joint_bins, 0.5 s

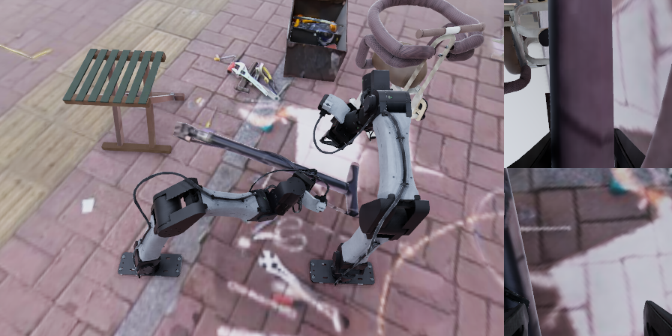R joints -1 95 110 -83 -26 -60, 347 -240 292, 34 44 -83, 88 -46 12, 75. L joints -70 119 77 23 -28 82, 272 -208 148, 73 -62 -30, -21 22 -95, 36. Camera -183 -34 963, 51 2 -86, 4 -100 -1

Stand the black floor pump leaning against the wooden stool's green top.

128 128 128 128 128 128 195 128 129 128 128 129 128 0
